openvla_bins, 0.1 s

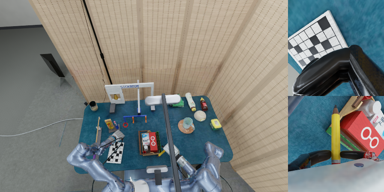R 172 430 1087, -31 41 85, -66 -74 11, 14, tips -5 99 111, -22 109 141, -25 79 89, -39 79 74, -58 82 68. L -221 409 1204, 1 82 57, 54 -49 68, 63, tips 6 84 133, 23 137 146, 24 77 86, 39 75 74, 56 75 66. Camera 1249, -3 -62 -79

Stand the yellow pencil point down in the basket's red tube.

120 123 125 137 124 118 0 128 128 128 128 128 128 128 128 128 128 128 128 128 128 128 128 128 128 128 128 128 176 128 128 128 128 128 128 128 128 128 128 128 128 128 128 128
